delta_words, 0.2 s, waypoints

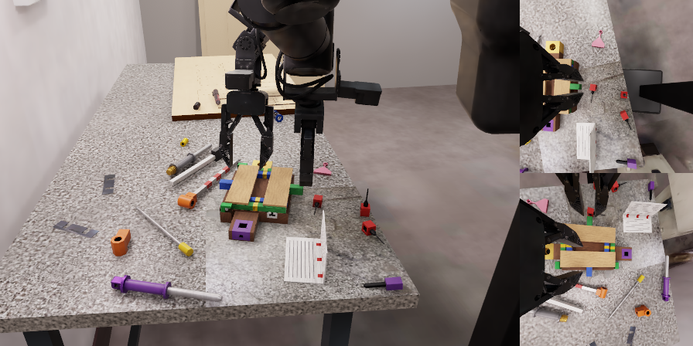R -30 429 811, -4 97 -25, -99 0 15, 62. L 96 432 764, 1 100 2, -12 2 -99, 28. Camera 499, 0 48 88, 100 0 0

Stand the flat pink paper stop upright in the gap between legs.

R open 1 L left 5 up 8 near 7 tipaway 3 ccw 8 tipright 4 open 2
